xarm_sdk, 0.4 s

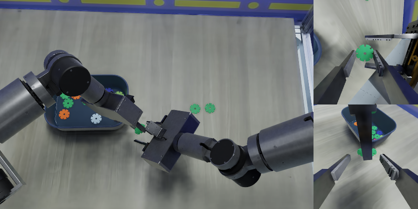R 368 27 117, 36 60 -71, 86 -50 1, 54. L 380 46 126, -19 -55 -81, -40 -71 57, 31. Camera 79 -16 1042, 37 1 -93, 3 -100 0
right.set_servo_cartesian([367.5, 27.1, 116.9, 179.3, -44.6, 60.4])
right.set_gripper_position(584)
left.set_servo_cartesian([380.3, 46.0, 125.5, 144.8, -4.6, -26.0])
left.set_gripper_position(340)

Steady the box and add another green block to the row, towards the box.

right.set_servo_cartesian([367.5, 27.1, 116.9, 179.1, -44.7, 60.6])
right.set_gripper_position(590)
left.set_servo_cartesian([374.1, 37.4, 123.6, 144.7, -4.6, -26.0])
left.set_gripper_position(282)
